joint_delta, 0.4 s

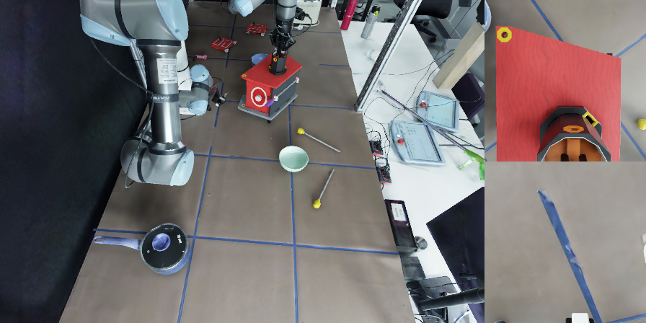R joints 6 -79 113 -55 86 197, 211 -96 69, 16 42 -89, -93 36 1, 15. L joints -41 -161 -87 -61 -118 -113, 504 -35 332, -1 -1 -100, 80 -60 0, 12. Camera 404 -1125 1024, -3 57 -82, 100 7 1

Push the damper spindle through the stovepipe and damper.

R502497513491502499485 L500500500500500500488
